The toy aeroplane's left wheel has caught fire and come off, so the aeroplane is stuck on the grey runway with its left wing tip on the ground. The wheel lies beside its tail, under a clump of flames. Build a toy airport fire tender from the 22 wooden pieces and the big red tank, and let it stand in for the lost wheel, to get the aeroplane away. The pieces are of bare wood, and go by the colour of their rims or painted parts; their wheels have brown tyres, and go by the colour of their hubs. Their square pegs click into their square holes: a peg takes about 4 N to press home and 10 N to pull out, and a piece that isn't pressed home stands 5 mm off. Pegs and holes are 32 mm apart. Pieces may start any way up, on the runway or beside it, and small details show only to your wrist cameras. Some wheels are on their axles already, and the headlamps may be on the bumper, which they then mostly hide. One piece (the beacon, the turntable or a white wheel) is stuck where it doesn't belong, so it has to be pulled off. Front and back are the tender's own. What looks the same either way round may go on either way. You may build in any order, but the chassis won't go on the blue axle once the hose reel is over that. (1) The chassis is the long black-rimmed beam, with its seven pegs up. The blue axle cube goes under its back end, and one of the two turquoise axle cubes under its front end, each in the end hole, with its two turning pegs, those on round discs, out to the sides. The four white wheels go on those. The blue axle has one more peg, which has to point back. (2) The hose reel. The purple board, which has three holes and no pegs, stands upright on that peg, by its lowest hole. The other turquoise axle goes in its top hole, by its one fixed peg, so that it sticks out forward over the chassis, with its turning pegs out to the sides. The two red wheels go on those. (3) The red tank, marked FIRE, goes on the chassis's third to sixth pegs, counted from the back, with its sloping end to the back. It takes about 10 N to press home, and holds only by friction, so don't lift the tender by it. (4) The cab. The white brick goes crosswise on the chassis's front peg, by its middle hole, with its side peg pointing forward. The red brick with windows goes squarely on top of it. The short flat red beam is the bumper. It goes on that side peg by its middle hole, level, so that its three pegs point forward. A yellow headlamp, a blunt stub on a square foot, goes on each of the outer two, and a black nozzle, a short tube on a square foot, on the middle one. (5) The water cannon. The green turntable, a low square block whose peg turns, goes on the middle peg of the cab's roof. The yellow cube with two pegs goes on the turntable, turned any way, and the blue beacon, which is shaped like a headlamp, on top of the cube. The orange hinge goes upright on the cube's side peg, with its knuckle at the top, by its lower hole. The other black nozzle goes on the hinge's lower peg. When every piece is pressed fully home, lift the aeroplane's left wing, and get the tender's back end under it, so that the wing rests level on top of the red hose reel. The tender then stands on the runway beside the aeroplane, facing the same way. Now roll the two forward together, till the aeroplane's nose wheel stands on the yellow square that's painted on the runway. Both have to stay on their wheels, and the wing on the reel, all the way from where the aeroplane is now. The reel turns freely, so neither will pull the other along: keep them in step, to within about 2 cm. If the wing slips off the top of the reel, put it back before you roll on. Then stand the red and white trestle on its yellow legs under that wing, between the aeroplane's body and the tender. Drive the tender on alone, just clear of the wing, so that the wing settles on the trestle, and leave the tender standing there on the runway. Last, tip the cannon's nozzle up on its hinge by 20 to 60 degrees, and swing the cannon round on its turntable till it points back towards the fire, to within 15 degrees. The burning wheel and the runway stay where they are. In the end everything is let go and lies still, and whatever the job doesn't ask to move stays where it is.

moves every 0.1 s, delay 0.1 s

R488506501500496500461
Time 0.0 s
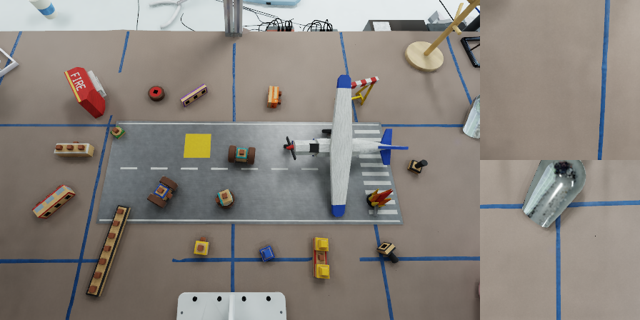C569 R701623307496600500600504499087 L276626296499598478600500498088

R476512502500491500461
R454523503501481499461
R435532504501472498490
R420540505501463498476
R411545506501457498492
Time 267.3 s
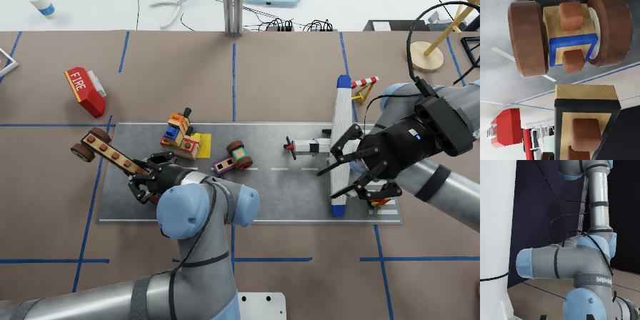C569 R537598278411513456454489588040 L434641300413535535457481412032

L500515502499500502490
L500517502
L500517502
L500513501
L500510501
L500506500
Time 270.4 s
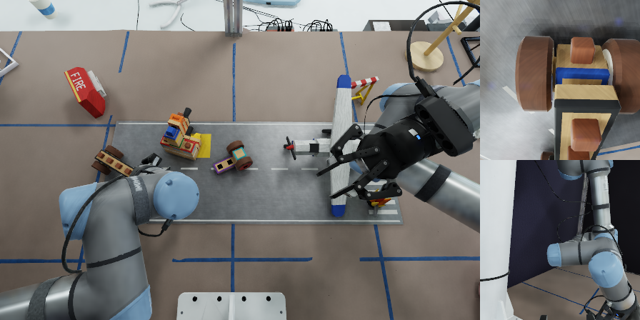C569 R537597278411513456454489588040 L429657301442574533451501413032

L503499499501500503490
L502499499
hold
hold
hold
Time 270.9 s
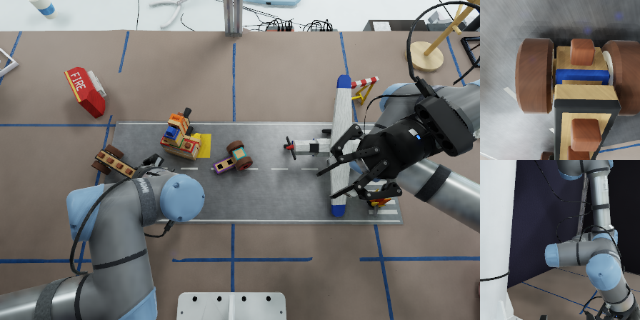C569 R537597278411513456454489588040 L430657300440573534451501413032

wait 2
L500501500
L500502500
L500504500
L500504500
L500504500
L500504500
L500503500
L500503500
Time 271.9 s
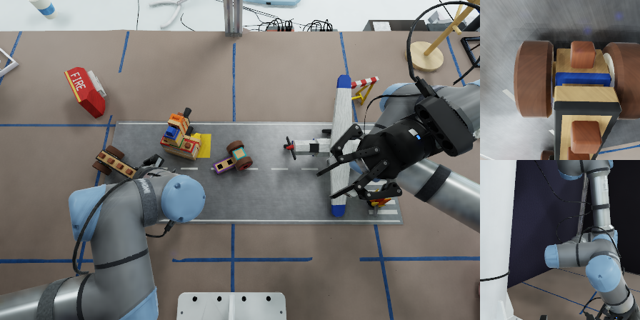C569 R537597278411513456454489588040 L430658300440572534451501413032

L500502500
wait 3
L500502500
L500503500501499500490
L500503500
L500503500
L500503500
L500503499
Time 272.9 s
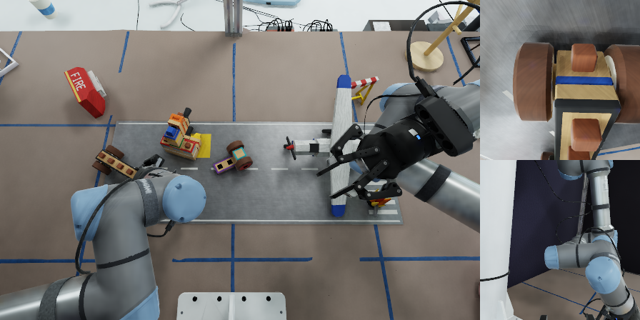C569 R537597278411513456454489588040 L430658301440572534452501412032

L500503499
L500503499
L500503499
L500503499
L500502499
L500503499
L500503500
L500503500
L500503500
L500502500
L500503500
L500503500
L500503500
R512496500 L500491500
R524493499 L501480499
R540489499 L512470496500496500490
R552486499 L522463493500492500490
R550487499 L537464489500485499490
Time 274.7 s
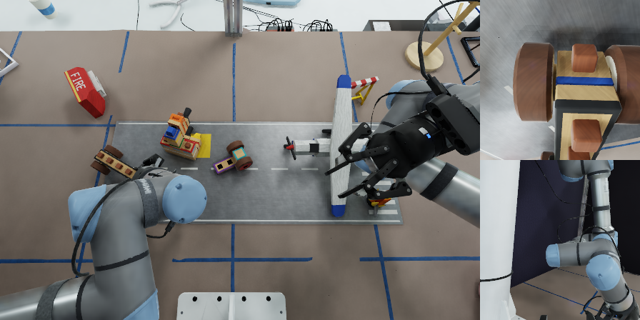C569 R543595278411513456454489588040 L431654300439572533453501412032

R545488499 L549466485499479498490
R532492499 L558475481499474498490
R521495499 L564482479500471498490
R512497499 L567493478500469499490
R506499500 L569502478500469500490
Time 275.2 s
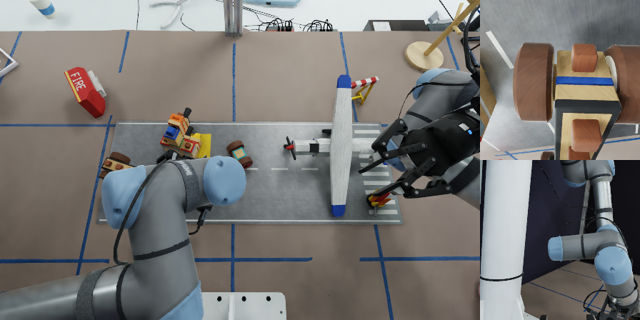C569 R554593278411513456454489588040 L447646294434573518475501403032

R503500500 L565513479500471501490
L561522481500474502490
L547529485500481502490
L534533490501487501490
L521530494501492501490
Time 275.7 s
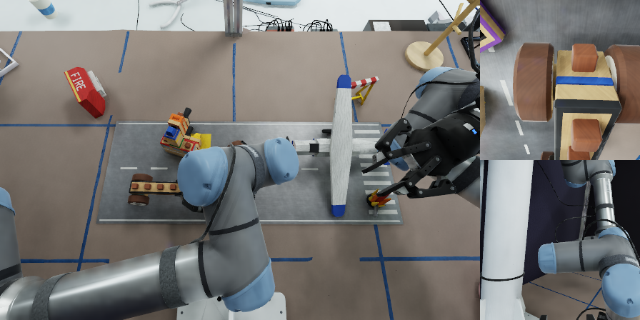C569 R554592278411513456454489588040 L465652289431572500501501400032

L512526496500496500490
L506517498
L503511499
L502506499
L502503499
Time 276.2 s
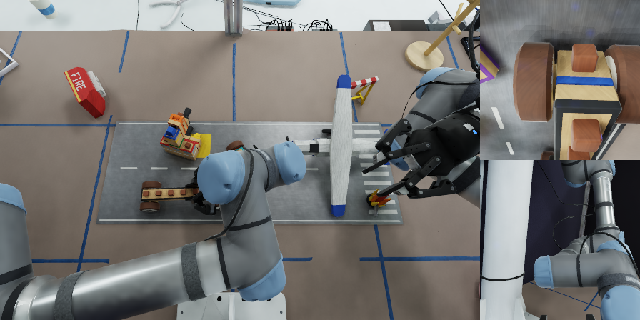C569 R555593278411513456454489588040 L467658288430572498505501400032

hold
hold
hold
hold
hold
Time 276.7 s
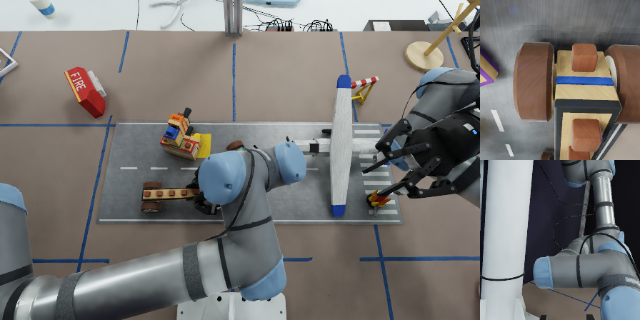C569 R555593278411513456454489588040 L468658288431572498505501400032

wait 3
L499500500500500500517
L499500501500500500517
L509489501500500500517
L520478502500500500517
L524463512500503500511
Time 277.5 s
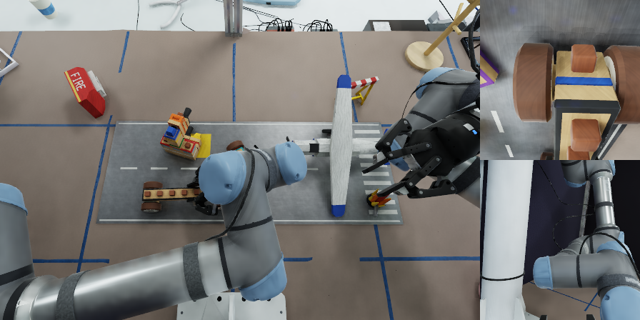C569 R555593278411513456454489588040 L469657288431572497505501400049

L526452523500506500500
L513454547500514500500
L500459568501521500500
L486477581501526501500
L476493588501529502500
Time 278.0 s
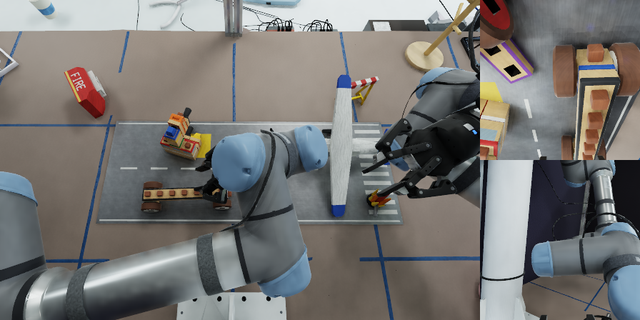C569 R555593278411513456454489588040 L474645299431572506492501400049

L475506577501525502500
L476514565501520502500
L482512544500513502500
L487509528500507501500
L491504516500504501500
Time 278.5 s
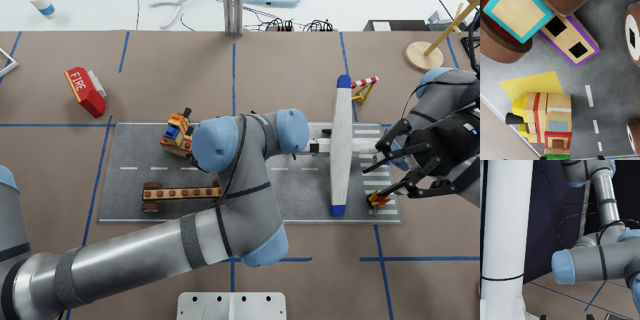C569 R555593278411513456454489588040 L469648318434572521471501404049

L494502509
L495500506
L496500504
L496499504
L496499503
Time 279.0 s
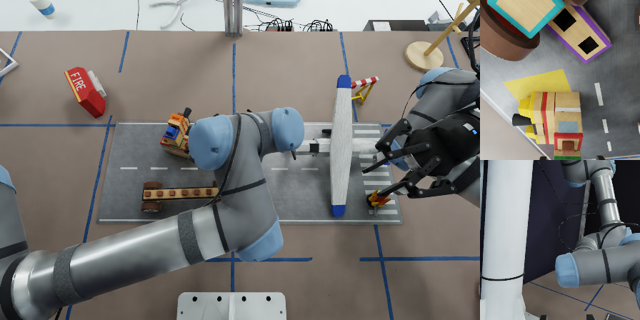C569 R555593278411513456454489588040 L468648319434572522469501405049

L496499503
L497499502
L498500501
hold
hold
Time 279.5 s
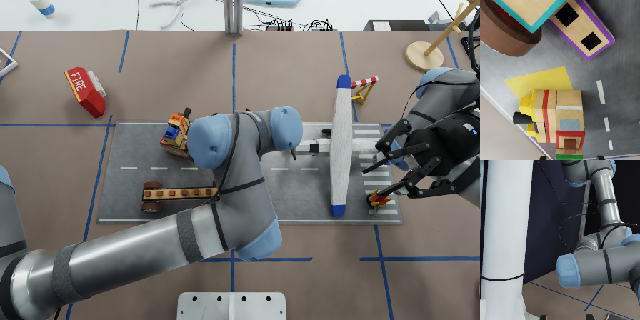C569 R555593278411513456454489588040 L467648320433571523469501405049

hold
L496509502
L492519503500499500500
L487527505
L482532506
L481530506
L481526506
L486519504
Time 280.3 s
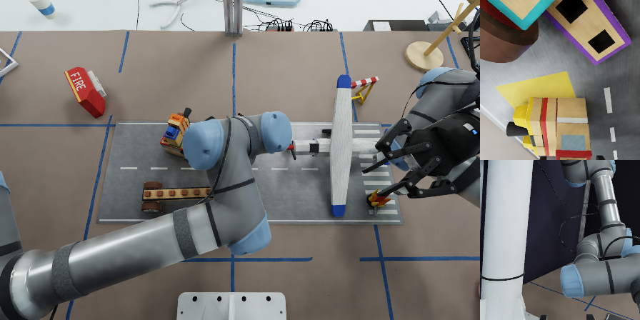C569 R555593278411513456454489588040 L463656322433571522470501405049

L491512503
L495507501
L497503500
L499502500500499500460
L499501500500499500460
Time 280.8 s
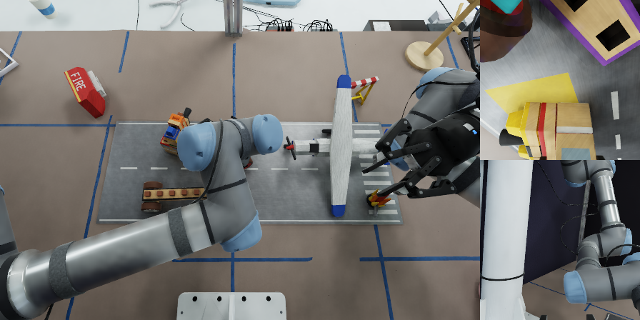C569 R555593278411513456454489588040 L460659322433571522470501405049

L500501500500499500460
hold
L501500500500500500467
L501500500500500500468
L501500500500500500468
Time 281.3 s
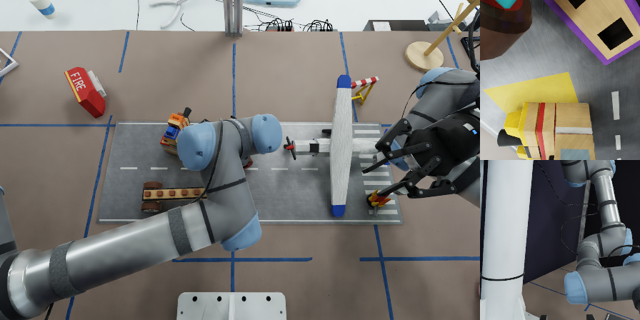C569 R555593278411513456454489588040 L460659322433571522470501405032

L501500500500500500468
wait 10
L500486498501499499490
L500471497501497499490
L496455488504486495490
L493444480507476491490
L490444473510465489490
L488447469512457487490
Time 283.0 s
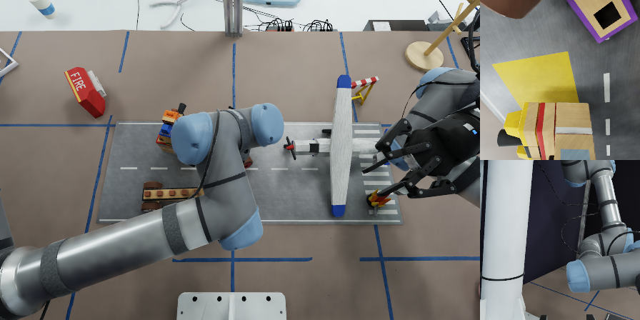C569 R555593278411513456454489588040 L459649319434573516483506402032

L487454467513452488490
L487460466514448489490
L488467466513446492490
L488471466513445494490
L489476466512445497490
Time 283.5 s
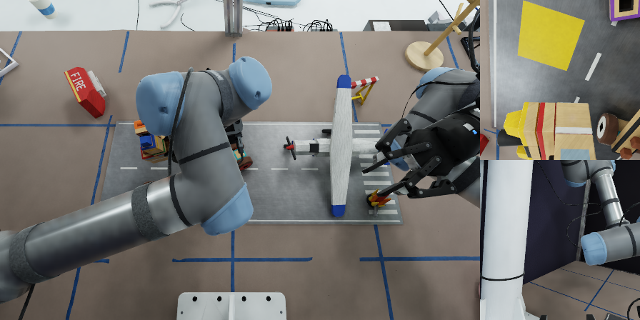C569 R555593278411513456454489588040 L455636310440580494535519408032

L489480467511444499490
L489484467509444501490
L490487467508444503490
L490492467507444506490
L490496467506444508490
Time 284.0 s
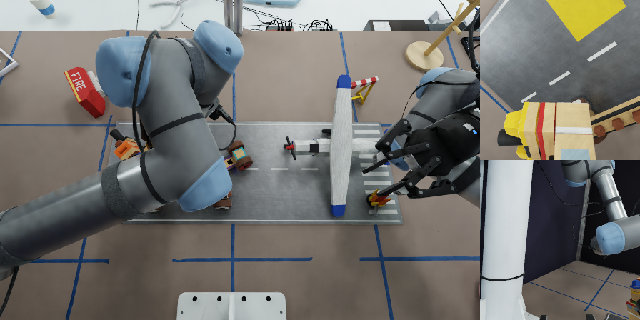C569 R555593278411513456454489588040 L451631300451582470579527445032

L489503466504444510490
L489508465503445512490
L490515468501452512490
L491520472500459511490
L494517480500472508490
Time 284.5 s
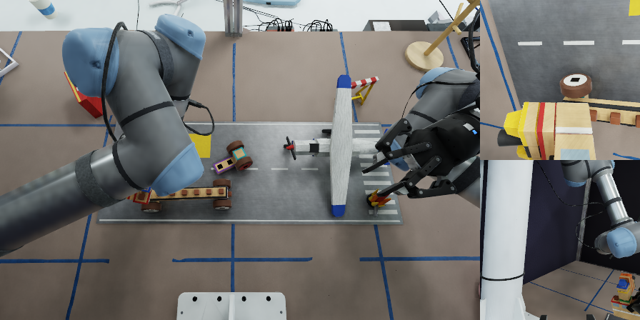C569 R555593278411513456454489588040 L448634290465579449592538495032

L496512487500482506490
L498507493500490503490
L499503496500495502490
L500501498
hold
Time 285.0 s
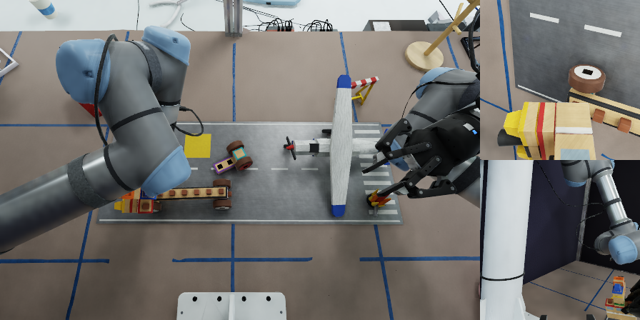C569 R555593278411513456454489588040 L447637287469577444590543509032

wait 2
L501508499501500500490
L501516499502500500490
L501519499
L501519498
L500515498
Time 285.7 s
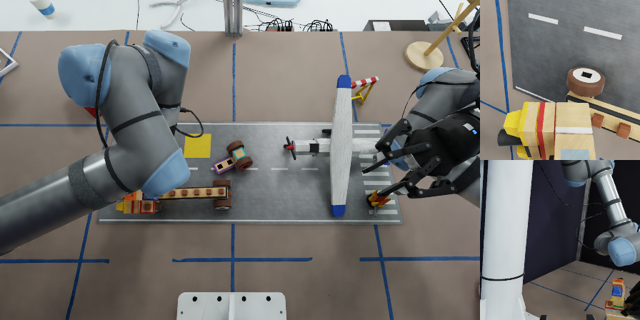C569 R555593278411513456454489588040 L447640287469578445590543510032

L500511499
L499507499
L499505499
L498503499
L498502499
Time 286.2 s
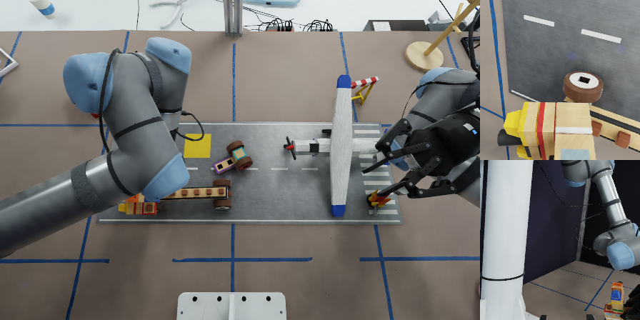C569 R555593278411513456454489588040 L447642287469578445590543511032

L498501499
L498501499
L498501500
L498500501
L498500504496500500490
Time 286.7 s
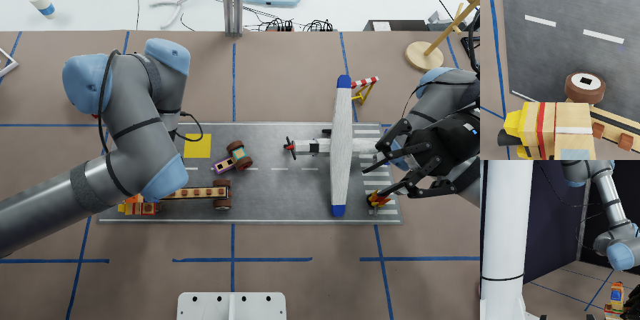C569 R555593278411513456454489588040 L446642286469578445590543510032

L499501507491499499490
L498501509486498498490
L499500510483497496490
L497500509483497490490
L495499508484497485490
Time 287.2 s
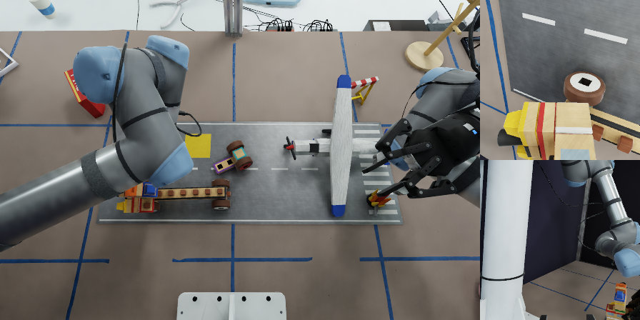C569 R555593278411513456454489588040 L445643288472571436590542507032

L493498506489498481490
L492498504494499478490
L490499502497500477490
L490499501499500477490
L491499500500500479490
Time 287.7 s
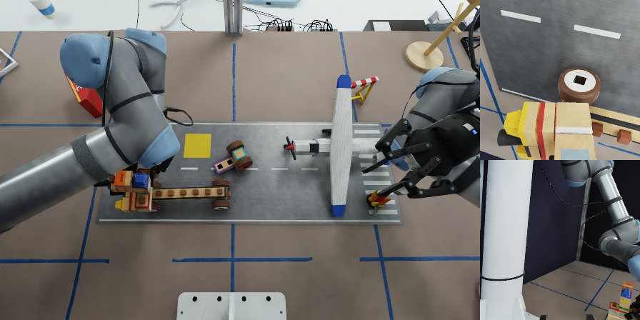C569 R554593278411513456454489588040 L443643289487569429597523505032

L491499500501500480490
L492500500501500483490
L493502500501500484490
L495502500501501489490
L497502500501501492490
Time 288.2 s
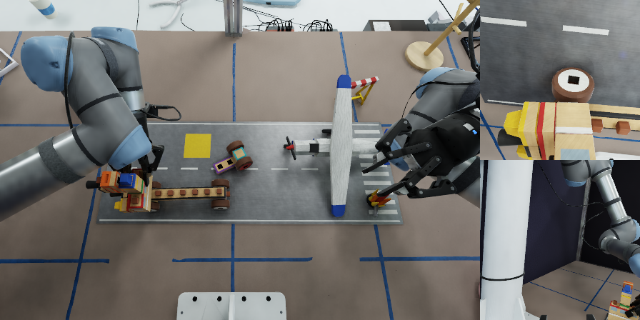C569 R554593278411513456454489588040 L440643289500571429600505506032

L498501500501501496490
L499501500
hold
hold
hold
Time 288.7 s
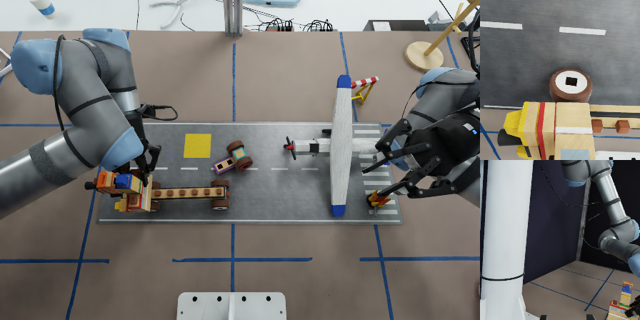C569 R554593278411513456454489588040 L440643289502571430600502505032

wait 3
L500502501
L500504501
L500505500
L500507500
L500507500
L500507499
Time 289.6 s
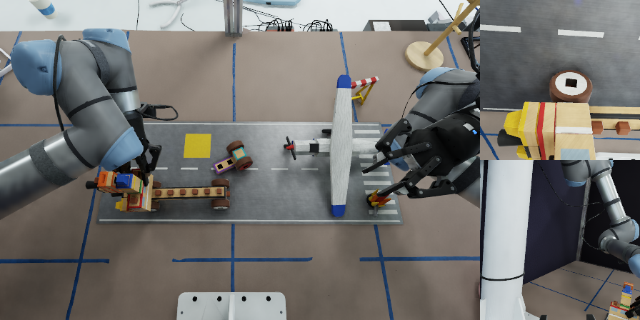C569 R554593278411513456454489588040 L440644290502571430600501505032

L500506498
L500505498
L500503498
L500503498
L500503498
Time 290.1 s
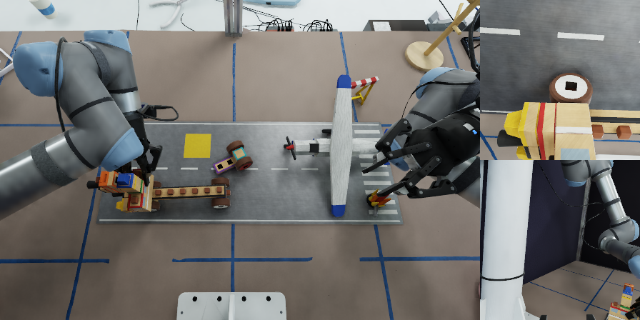C569 R554593278411513456454489588040 L440645290503572430600501505032

L499503498
L499503498
L499503498
L499503498
L499503498
L499503498
L499503498
L499503498
L499503498
L499503498
L500501499500500500517
L500500500500500500517
L500490510500500500517
L500480519500500500517
L507462527503503497511
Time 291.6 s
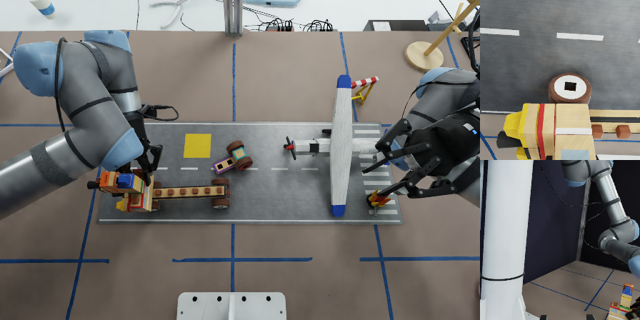C569 R554593278411513456454489588040 L440644291503571430600501505049

L515447533506506495500
L531441533513514488500
L545439533520522483500
L560455530528534478500
L572471528535543474500
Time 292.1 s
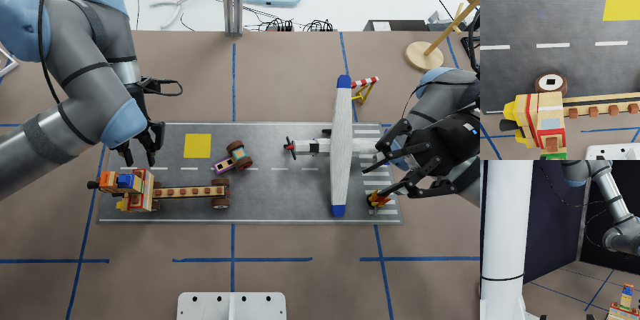C569 R554593278411513456454489588040 L448629300502579439599491491049

L580498524539551475500
L587520520542556476500
L586543517540556481500
L584560514538554485500
L574568511532546490500
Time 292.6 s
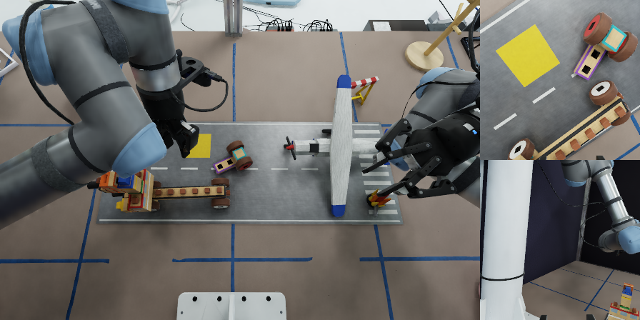C569 R554593278411513456454489588040 L470633307499597476575484435049

L563573509526538494500
L548564506519527496500
L535554504513519498500
L522537502508511499500
L513523500504506500500
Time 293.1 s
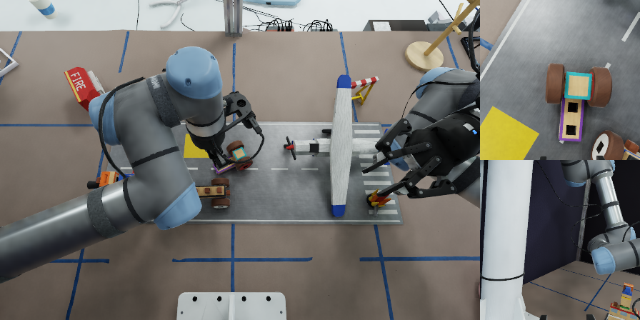C569 R554593278411513456454489588040 L486652310500600499549499413049

L508513499502503500500
L505506499
L503503498
L502502498
L502501498
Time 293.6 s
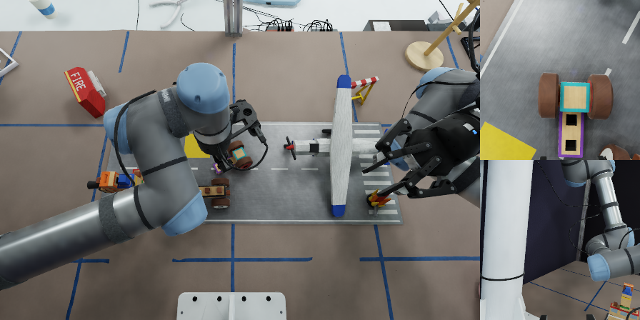C569 R554593278411513456454489588040 L488655310500600500547500412049

L502501498
L502501498
L502501498
L501501498
L501501499
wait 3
L504510501
L509520503
L510529503
L510536503
L507535502
L505533502
L503523501
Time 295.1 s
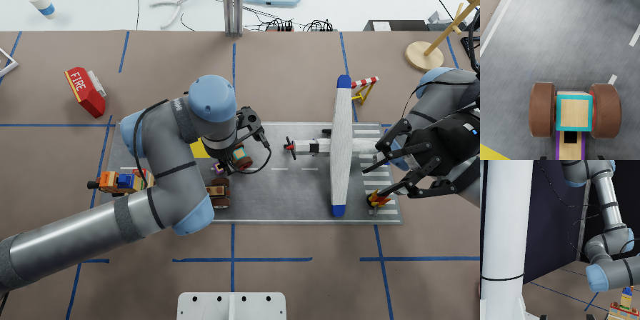C569 R554593278411513456454489588040 L490664311500600500547500412049

L501515501
L501508500
L500504500
L500502500500500500460
L500501500500500500460
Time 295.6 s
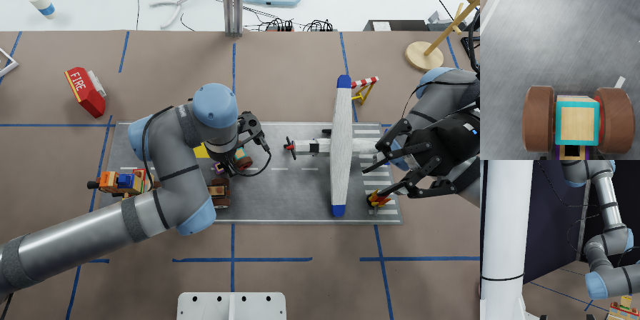C569 R554593278411513456454489588040 L491668311500600500547500412049

L500500500500500500460
hold
L500499500500500500467
L500499500500500500470
L500499500500500500470
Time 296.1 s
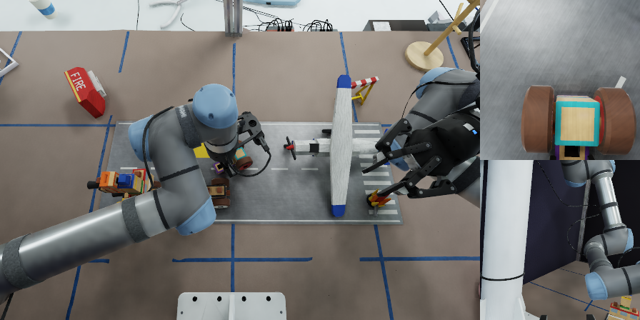C569 R554593278411513456454489588040 L491668311500600500547500412031

L500500500500500500470
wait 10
R488506505492505492525 L498487499
R475512511485509483525 L496474499
R461519518474517471525 L483456497503501497490
R451524522465524462524 L469442495506502495490
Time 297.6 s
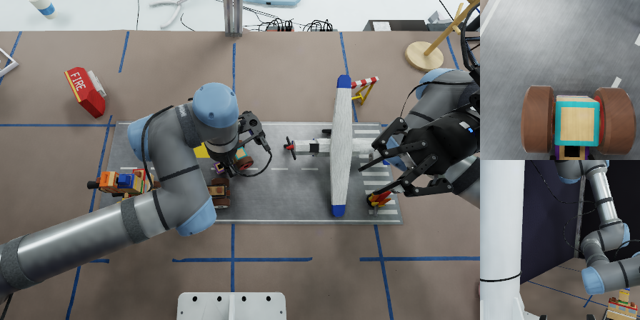C569 R551594280410517459458499591055 L491664311501600500546500411031

R446528525460530458509 L458429491513504489490
R444530525457535457500 L452420487519506484490
R440534526455540458500 L460419482528508478490
R436537527454544459500 L470420478535510473490
R433541525458544464500 L494432474540511471490
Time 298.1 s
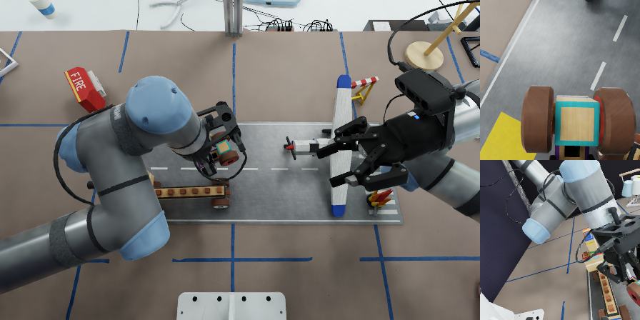C569 R533602288412542477501549587065 L479644307516597518541510410031

R431543523462543468500 L514442471543511469490
R441539517472535476500 L535457473539509473490
R450534512480526483500 L550470475534507476490
R466523507488516489500 L549482481525504483490
R478514503493509494500 L545491485517503488490
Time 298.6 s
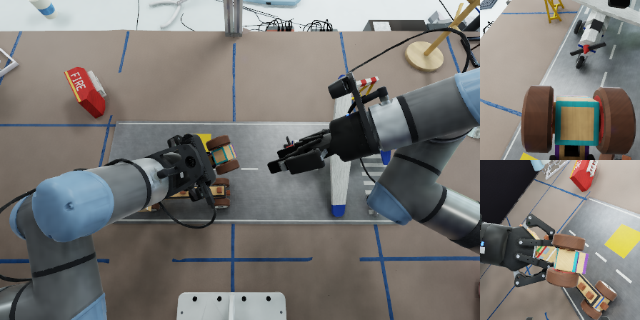C569 R515613294421560493546567558065 L488630300545574550538535414031

R488507501497505497500 L530497491510501493490
R493503500498502499500 L520499494505501496490
R496501499 L510500497503500498490
R497500499 L505500499
R498501499 L502500500
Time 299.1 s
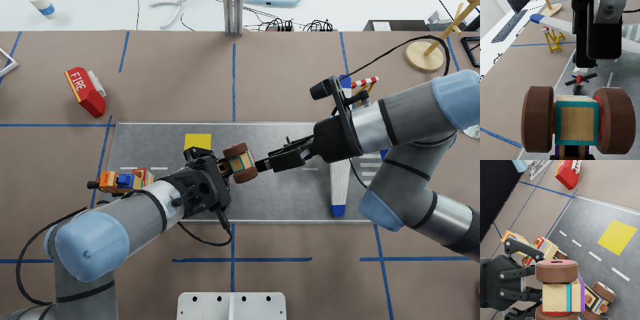C569 R513615295422562494550568554065 L495629297550567556540539417031

R499501499
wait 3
R490504502
R481508505501500499500
R473513506
R468517506
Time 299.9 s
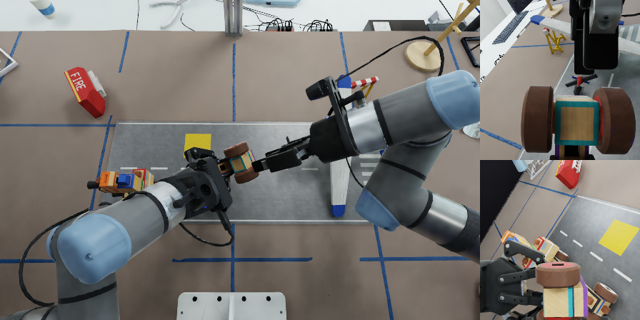C569 R510616295422562494550568554065 L495629298550566556540540417031

R470518504
R473518502
R481513501
R488509500
R493505500
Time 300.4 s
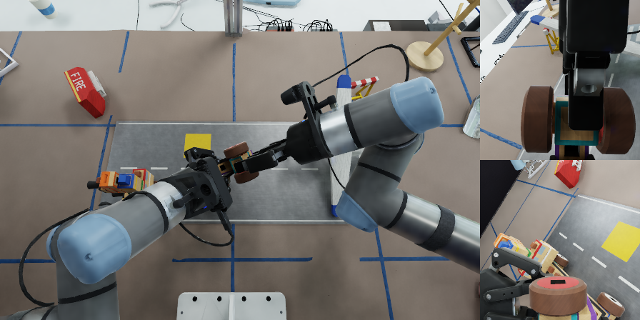C569 R502621296422563494550567555065 L495629298550566556540540417031

R496503500
R498501500500500500460
R500500501500500500460
R501499501500500500460
R501499501
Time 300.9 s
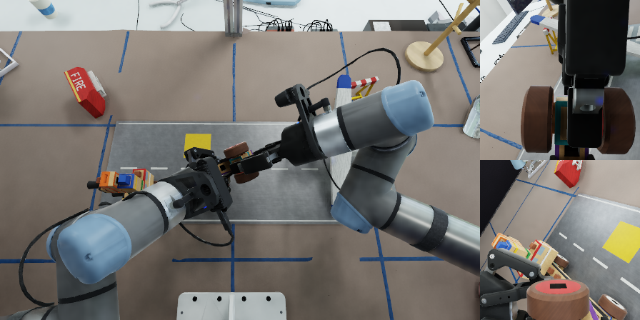C569 R500622296422563494550567555049 L495629298550566556540540417031

R502498500500500500460
R502498500500500500460
R502498500500500500460
R502498500
R502498500
R502498500
R502498500
R502499500
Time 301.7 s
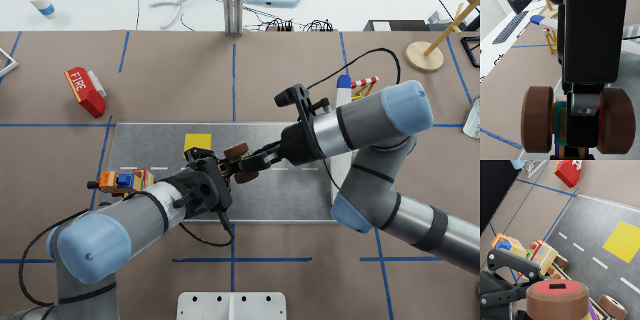C569 R501622296422563494550567555048 L495629297550566556540540417031

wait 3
L499502500
L499502500
L499502500
L498502500
L498502501
L498502501
L498502501
L498502501
L498502501
L498502501
L498502501
L499501501500500500518
L500500500500500500518
L500500500500500500518
